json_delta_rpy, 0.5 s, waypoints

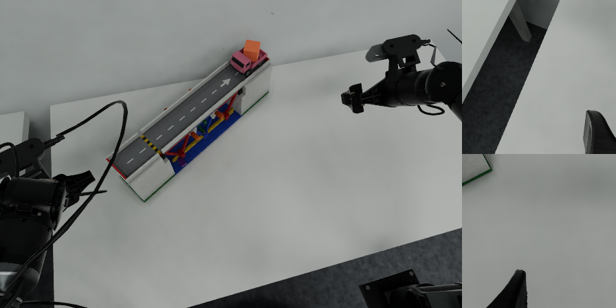R 412 -333 194, 57 6 -82, 4 -100 -4, 99. L 349 318 195, 42 28 -86, 37 -92 -12, 22. Camera 98 54 740, 41 -11 -90, -26 -97 0

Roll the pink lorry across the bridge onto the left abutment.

{"right": {"position": {"x": 80.7, "y": 63.4, "z": 21.2}, "rotation": {"roll": -0.3, "pitch": -7.4, "yaw": 12.0}, "grip": 1.00}, "left": {"position": {"x": -80.9, "y": 39.9, "z": -33.1}, "rotation": {"roll": -5.9, "pitch": 0.9, "yaw": -5.5}}}
